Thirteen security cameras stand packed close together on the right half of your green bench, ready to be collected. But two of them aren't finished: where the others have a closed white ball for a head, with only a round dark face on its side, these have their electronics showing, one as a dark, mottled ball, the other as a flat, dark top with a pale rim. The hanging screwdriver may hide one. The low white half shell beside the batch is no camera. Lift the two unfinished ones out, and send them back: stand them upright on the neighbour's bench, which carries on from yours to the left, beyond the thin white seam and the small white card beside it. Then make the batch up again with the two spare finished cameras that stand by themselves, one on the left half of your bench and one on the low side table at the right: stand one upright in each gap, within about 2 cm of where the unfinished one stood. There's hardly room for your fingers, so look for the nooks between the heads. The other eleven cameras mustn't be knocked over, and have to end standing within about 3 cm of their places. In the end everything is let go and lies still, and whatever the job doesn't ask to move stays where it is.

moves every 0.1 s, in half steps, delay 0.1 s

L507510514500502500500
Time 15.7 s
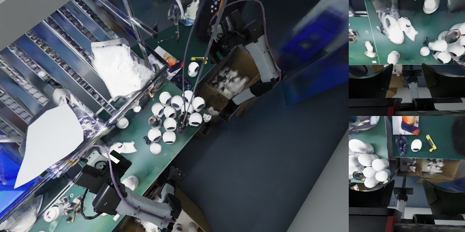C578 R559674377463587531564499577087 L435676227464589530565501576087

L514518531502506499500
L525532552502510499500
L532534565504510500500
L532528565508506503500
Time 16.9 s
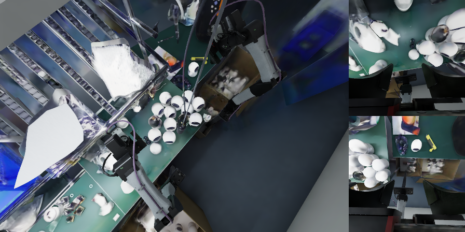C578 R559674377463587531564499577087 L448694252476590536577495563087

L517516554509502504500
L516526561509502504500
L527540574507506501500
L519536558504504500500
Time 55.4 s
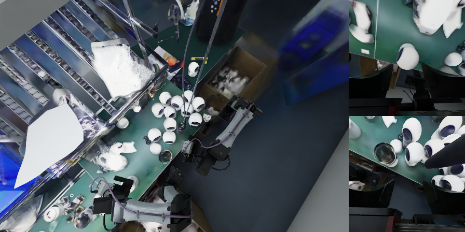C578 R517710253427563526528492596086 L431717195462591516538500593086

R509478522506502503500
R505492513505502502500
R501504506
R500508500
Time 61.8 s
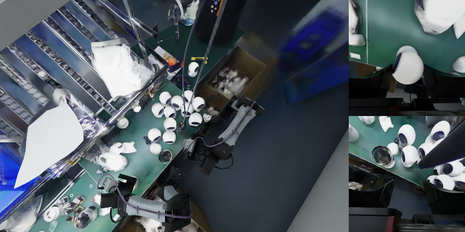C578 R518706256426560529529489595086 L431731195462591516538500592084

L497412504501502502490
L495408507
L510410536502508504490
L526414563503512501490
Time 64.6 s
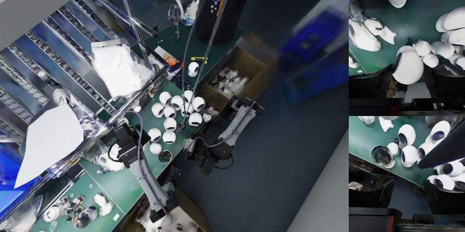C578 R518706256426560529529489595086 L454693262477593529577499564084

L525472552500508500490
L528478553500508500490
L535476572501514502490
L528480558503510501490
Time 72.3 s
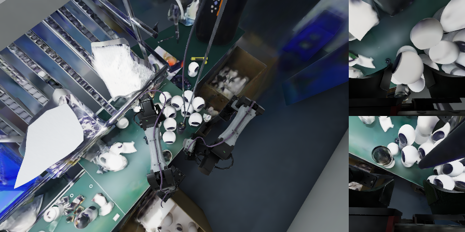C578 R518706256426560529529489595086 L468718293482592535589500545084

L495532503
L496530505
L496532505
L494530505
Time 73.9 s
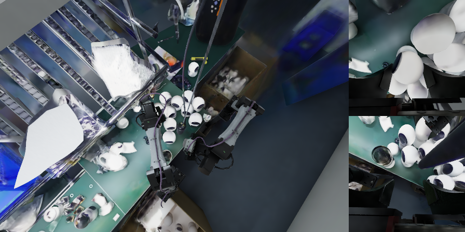C578 R518706256426560529529489595086 L468727293482591536589500545084

L496540497
L496540497
L496534500
L495528503
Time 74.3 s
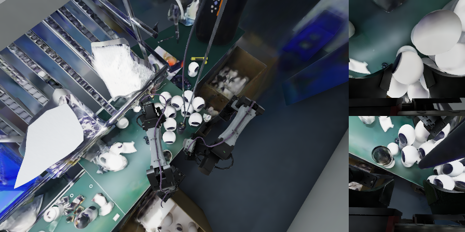C578 R518706256426560529529489595086 L468729293482591536589500545084

L495524503
L496526500
L496526500
L495526498
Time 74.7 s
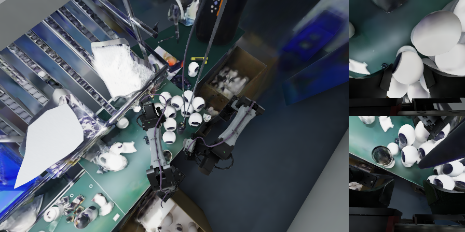C578 R518706256426560529529489595086 L468730293482591537589500545084

L497522499
L498514501
L499512503
L499512503
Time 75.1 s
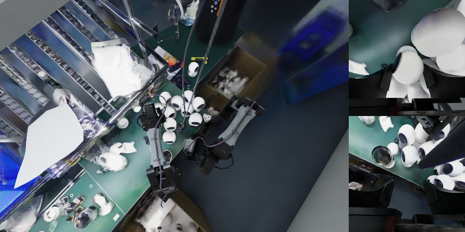C578 R518706256426560529529489595086 L468731293482591537589500545084

L500500500
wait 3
L500500500500500500514
hold
hold
L502502495
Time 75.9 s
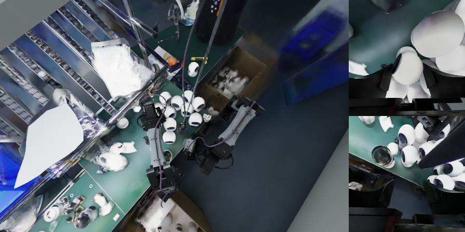C578 R518706256426560529529489595086 L468730294481590538589500545086

L503502492
L503502492
R508498520 L503492492
R518496538499500503500 L503482492
R529492564497502506500 L503470492
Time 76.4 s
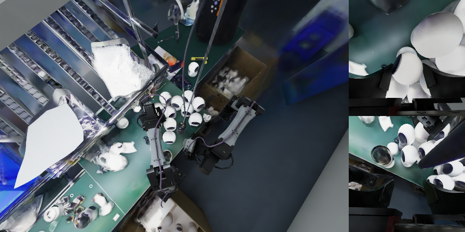C578 R520709257427561531529486595086 L468730294481590538589500545086

R533472575490502512500 L503458492
R525456577487504518500 L502448495
R518456581487506518500 L503438496
R514466583490506516500 L503434492
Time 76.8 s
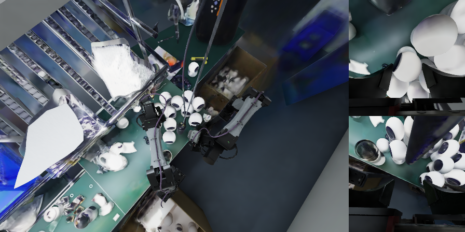C578 R526708268426560531530488595086 L467728294481591538589500545086

R514474587494506514500 L503428492
R508476566495504512500 L503440489
R503474566495504512500 L507448478
R503478571494504510500 L509454470
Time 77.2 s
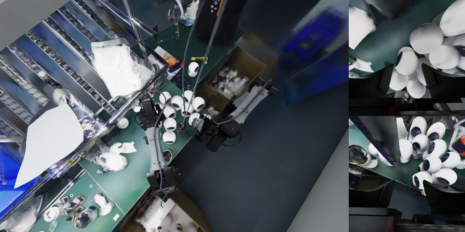C578 R529706281425559532533492594086 L467720295481590539589500545086

R508482588493506508500 L510450468497502499500
R506482567493504508500 L508450476
R503484562492502506500 L513450459501506502500
R501492563492502502500 L519456442501508502500
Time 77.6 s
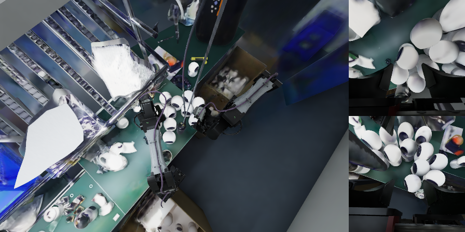C578 R530704295425557535539494592086 L468716292481590539590500544086

R501496579491504500500 L526462425501510502500
R499492559492500502500 L523476432498508501500
R499492555492498502500 L523484432500510500500
R496496556492498502500 L527494427497512499500
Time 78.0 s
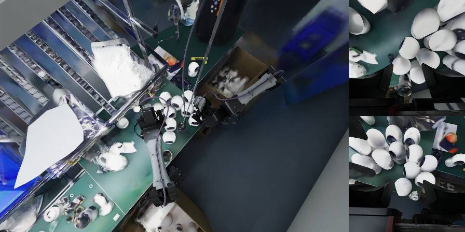C578 R531704308428559538544495590086 L470710283480588543591501541086

R495500573491502500500 L532494415500512500500
R495496555490500503500 L526488439504510498500
R492494549490496503500 L530488441506512499500
R490496555490496503500 L533494438505514497500
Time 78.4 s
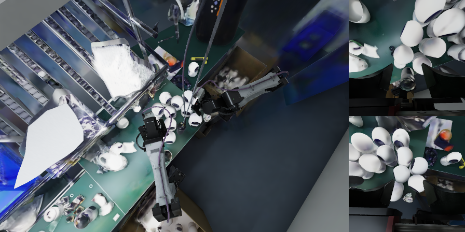C578 R531705319433561541549495587086 L473709272480588544592502538086

R492500570490500503500 L540500425504516498500
R490496550491496505500 L535494446505514497500
R490496546489494506500 L535496446505516497500
R487498552489494506500 L537504438503518496500
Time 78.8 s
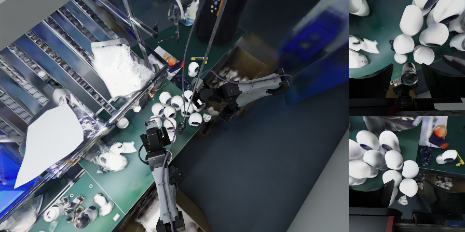C578 R532706331437565543554496584086 L476708261481586548594502534086

R488502567489498506500 L542510421503518496500
R487498548493494508500 L537504438503516496500
R485500544493492508500 L540502434500516496500
R482506552492492506500 L542508428497518495500
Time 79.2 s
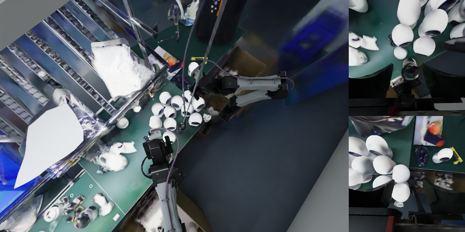C578 R532708343441568543558499581086 L479707252482582554596502529086

R484510569492496506500 L545516413495518494500
R481510550494494505500 L539514428495516494500
R479510547495492507500 L537516438493514495500
R480512553494494510500 L536524443492514493500
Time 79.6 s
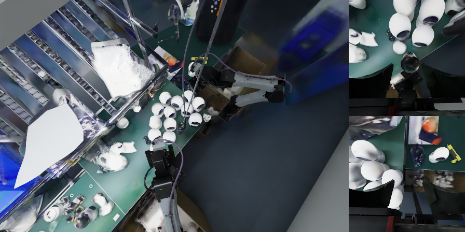C578 R533711355446572543562500579086 L483707241484580558597502523086

R483516570493498508500 L535528438492514493500
R481508555496496509500 L528522447492512493500
R480510551497492511500 L523524463492510493500
R479506559498492513500 L519532476490508494500
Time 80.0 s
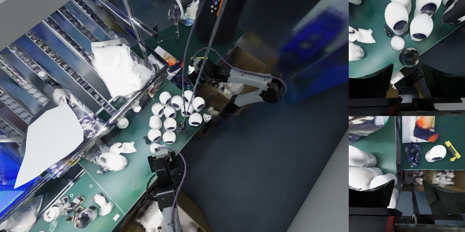C578 R535716365450576542566502575086 L486708235486579560598502520086

R481510576498496513500 L517538480489506492500
R480504560499496512500 L517530484492506493500
R474500559500494513500 L515516490495506494500
R472494567502494517500 L512506493497506495500
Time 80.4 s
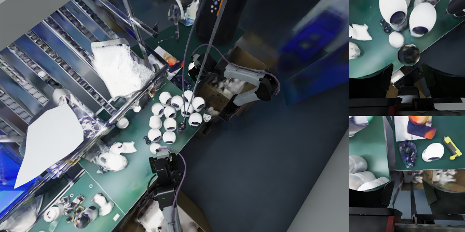C578 R538724375454580539569504572086 L486713233487581557598502519086

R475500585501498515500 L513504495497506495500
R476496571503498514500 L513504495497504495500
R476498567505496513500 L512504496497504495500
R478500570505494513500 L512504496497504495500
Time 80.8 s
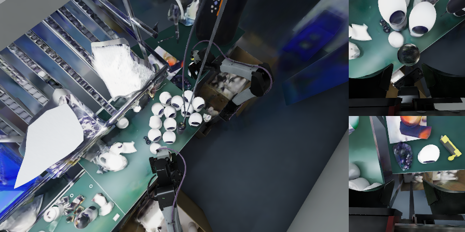C578 R539728384457582539572505569086 L487713233488581557598502518086

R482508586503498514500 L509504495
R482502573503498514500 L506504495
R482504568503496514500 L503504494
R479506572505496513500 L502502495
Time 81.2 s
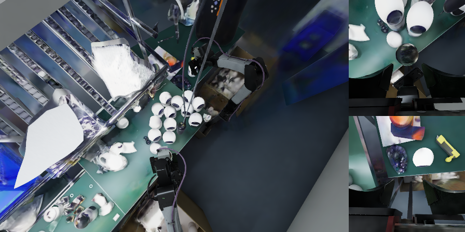C578 R541734394459583537575507566086 L488713233490582557599500517086

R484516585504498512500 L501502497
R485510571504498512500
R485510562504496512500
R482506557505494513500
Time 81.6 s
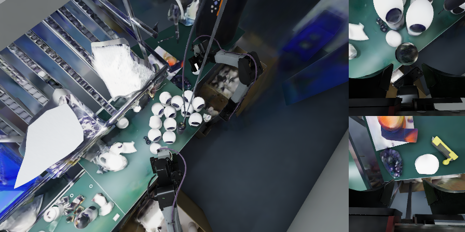C578 R542740403461585536577508563086 L488714232491582556599500516086

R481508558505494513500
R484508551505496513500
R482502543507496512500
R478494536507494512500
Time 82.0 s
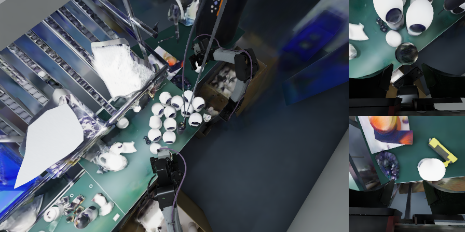C578 R543744409462586535578509561086 L488714232491582556599500516086

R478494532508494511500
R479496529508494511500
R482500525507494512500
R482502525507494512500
